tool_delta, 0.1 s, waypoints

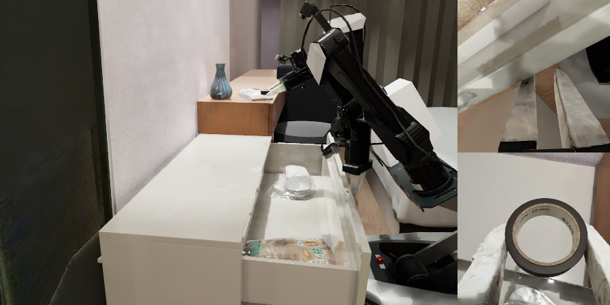R 155 216 1600, -90 44 -4, -4 0 100, 62. L 366 429 1097, 0 100 -1, 67 0 74, 18. Camera 699, 0 28 96, 100 1 0

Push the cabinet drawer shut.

R517560489481501508459 L536481500499502497501
